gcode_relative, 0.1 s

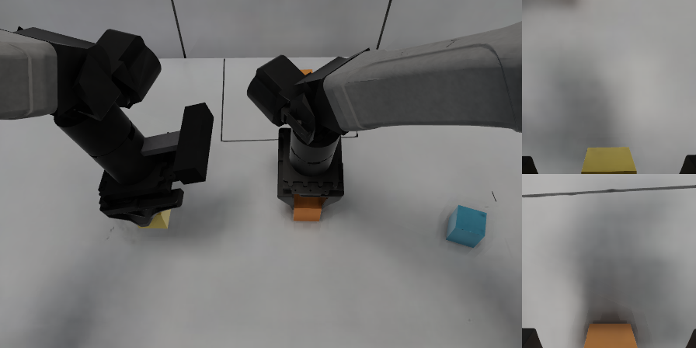R 314 -40 27, 28 -2 -96, -4 -100 1, 37. L 278 189 87, -2 -29 -96, -100 3 1, 37. Camera -4 15 571, 57 2 -82, 0 -100 -3

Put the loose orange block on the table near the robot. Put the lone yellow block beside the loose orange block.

T1 G91 G1 X0.0 Y0.0 Z0.0 A0.0 B0.0 C0.0 S0.0
T2 G91 G1 X0.0 Y0.0 Z0.0 A0.0 B0.0 C0.0 S0.0
